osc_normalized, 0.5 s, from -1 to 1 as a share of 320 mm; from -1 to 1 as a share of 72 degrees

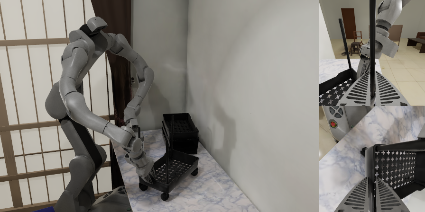R 436 -233 102, 13 49 -86, 22 83 51, 18. L 348 -192 210, 52 -78 -34, -83 -56 0, 10. Camera 972 -1612 1061, -32 88 -34, 94 34 0

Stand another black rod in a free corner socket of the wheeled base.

[0.000, 0.000, 0.000, 0.000, 0.000, 0.000, 0.75, -0.002, -0.003, -0.024, 0.007, -0.005, 0.001, 1.00]
